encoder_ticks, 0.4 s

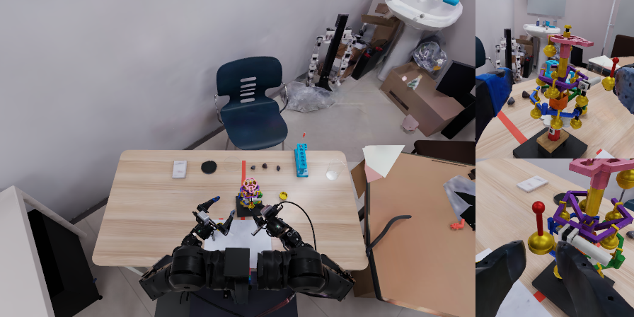R joints -3 40 -39 102 25 4 7, 285 -30 198, 71 68 -20, 69 -72 2, 19. L joints 6 -40 36 85 -29 -14 -48, 280 78 232, 72 -65 25, -68 -73 9, 80. Camera -139 9 1249, 53 2 -85, 1 -100 -2
2009,2502,1604,3207,2332,2089,2130,19,2117,1589,2459,3015,1723,1887,1506,80

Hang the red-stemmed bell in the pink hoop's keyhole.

2041,2484,1606,3184,2344,2102,2116,0,2117,1589,2459,3015,1723,1887,1506,80
